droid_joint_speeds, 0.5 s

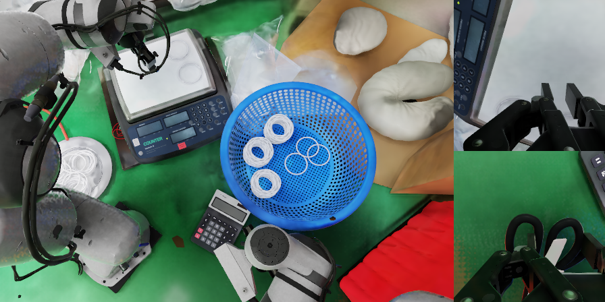R joints 122 -32 -81 -163 -60 140 118, 192 -39 77, 2 -3 -100, 38 92 -2, 56. L joints 13 -8 18 -138 -9 129 47, 413 521 217, 6 -14 -99, 21 97 -13, 24. Camera 124 23 1033, 25 19 -95, 60 -80 0

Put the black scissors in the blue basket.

[-0.30, -0.45, 0.57, 0.08, 0.29, -0.60, -0.10, 0.83, 0.50, -0.61, 0.33, -0.52, -0.02, -0.12, -0.11, 0.73]
